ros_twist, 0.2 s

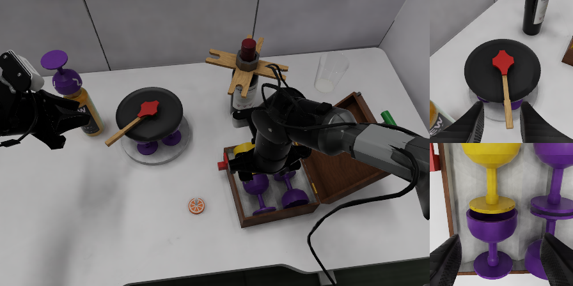R 284 -124 108, 6 -1 -100, 11 -99 1, 64. L 385 210 223, 45 -62 -64, -81 -59 0, 29. Camera 17 1 694, 51 -5 -86, -10 -99 0

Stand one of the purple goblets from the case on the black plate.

right_twist: {linear: {x: -0.004, y: 0.008, z: -0.010}, angular: {x: -0.01, y: 0.01, z: 0.00}}
right_gripper: {position: 0.064}
left_twist: {linear: {x: 0.000, y: 0.000, z: 0.000}, angular: {x: 0.00, y: 0.00, z: 0.00}}
left_gripper: {position: 0.030}
